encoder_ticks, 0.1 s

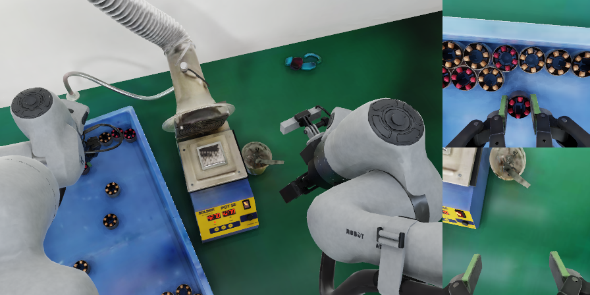R joints 6 -11 4 -154 4 157 -5, 459 -223 173, 23 5 -97, 25 -97 1, 90. L joints -16 45 13 -96 -9 150 -14, 723 256 30, 18 5 -98, 27 -96 0, 34. Camera 184 39 893, 49 -14 -86, -28 -96 0
2119,1928,2095,297,2092,3831,1986,90,1863,2557,2193,959,1946,3750,1889,34

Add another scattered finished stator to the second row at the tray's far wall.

2119,1928,2095,297,2092,3831,1986,90,1864,2579,2191,984,1944,3735,1885,0
